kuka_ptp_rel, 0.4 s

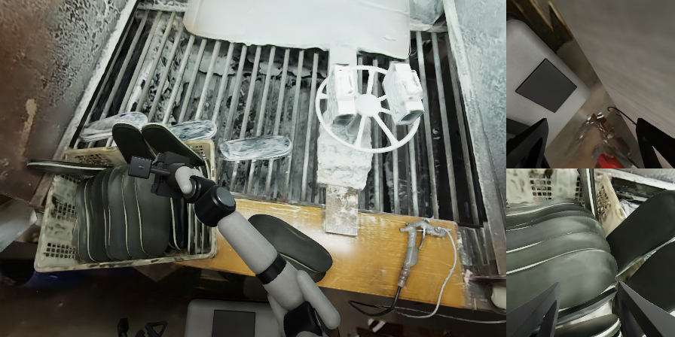R joints -33 8 -38 -96 -4 35 -50, 578 163 277, 20 79 -57, 97 -10 21, 48. L joints 8 59 -65 -77 119 -6 -23, 160 227 -180, 45 -42 -79, 64 -46 61, 74. Torso joints 685. Base. Camera 347 -117 939, 37 4 -93, 6 -100 -2

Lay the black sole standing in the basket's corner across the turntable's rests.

R: PTP_REL {A1 -0.09, A2 0.00, A3 -0.07, A4 0.00, A5 -0.09, A6 0.00, A7 0.00}
R: GRIP(47.5)
L: PTP_REL {A1 0.45, A2 0.60, A3 -0.13, A4 0.01, A5 0.08, A6 0.60, A7 0.50}
L: GRIP(73.9)
